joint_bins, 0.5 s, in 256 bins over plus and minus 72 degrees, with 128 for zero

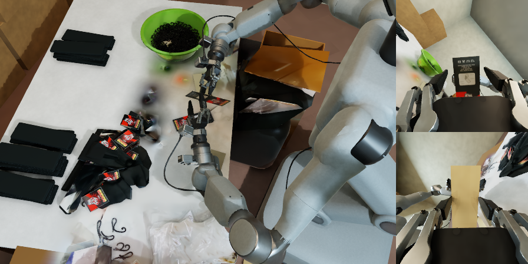R joints 10 58 -79 61 102 -25 -69, 464 60 265, -27 95 -15, 54 2 -84, 63. L joints 39 -38 35 -83 -116 -6 57, 487 94 277, 55 -78 31, -52 -2 85, 82. Camera 151 695 1192, 24 -45 -86, -87 -49 1

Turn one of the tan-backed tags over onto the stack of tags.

128 128 128 128 128 128 128 148 128 127 128 128 128 127 128 147
